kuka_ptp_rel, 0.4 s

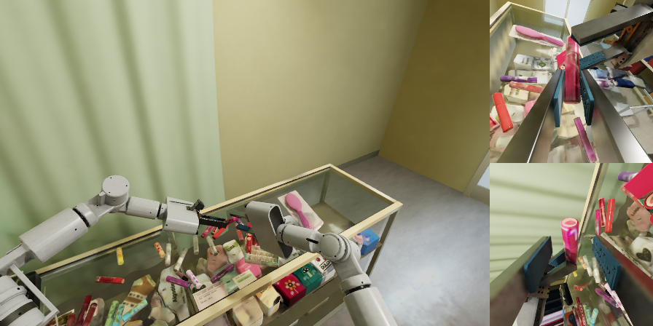R joints -68 102 80 -82 36 51 39, 603 20 164, 64 67 -37, -17 -34 -92, 45. L joints -137 -84 132 -58 -89 54 48, 600 69 156, 18 -89 -41, -91 -32 28, 15. Torso joints 322. Base. Camera 52 0 697, 86 -1 -50, 0 -100 1

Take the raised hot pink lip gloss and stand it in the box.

R: PTP_REL {A1 1.08, A2 0.00, A3 0.27, A4 1.91, A5 0.66, A6 -0.60, A7 -0.79}
R: GRIP(22.1)
L: GRIP(0.0)
